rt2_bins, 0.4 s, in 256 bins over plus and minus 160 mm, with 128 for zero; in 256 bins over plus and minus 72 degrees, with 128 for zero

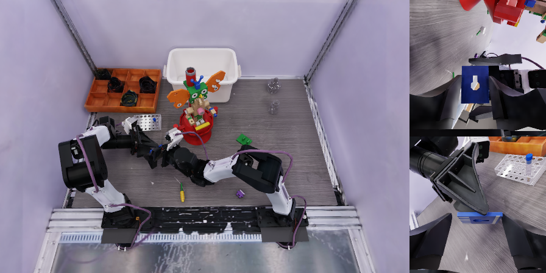R 245 203 120, 64 76 -11, 67 -62 -41, 86. L 263 212 112, 23 -89 -40, 22 -35 91, 45. Camera -171 7 968, 49 -1 -87, -1 -100 0

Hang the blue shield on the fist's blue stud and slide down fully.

0 128 128 128 128 128 128 1 128 128 128 128 128 128 167
